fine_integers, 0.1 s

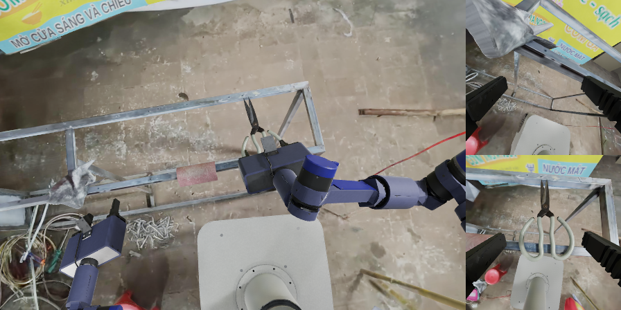R 475 22 1087, 54 11 -84, 20 -98 0, 82. L 364 432 1017, 78 1 -63, 32 -87 38, 82. Camera 306 111 1952, 18 -1 -98, -8 -100 0
47457,2241,108682,-29441,-2917,-8815,8176,36359,43239,101741,25674,6926,12252,8197

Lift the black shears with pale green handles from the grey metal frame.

47340,2233,108566,-29464,-2983,-8747,7582,36369,43239,101753,25653,6908,12268,8132
